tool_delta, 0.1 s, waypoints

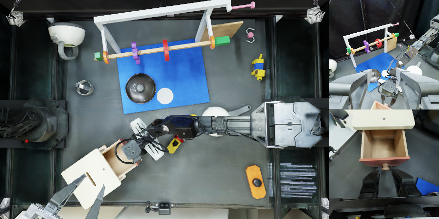R -119 813 -90, -58 70 -41, -57 1 82, 24. L -158 476 -131, 47 34 82, 87 -1 -50, 40. Camera 870, -1 100 6, 100 1 0

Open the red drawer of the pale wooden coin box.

R494500490501499499486 L500500500500500500499
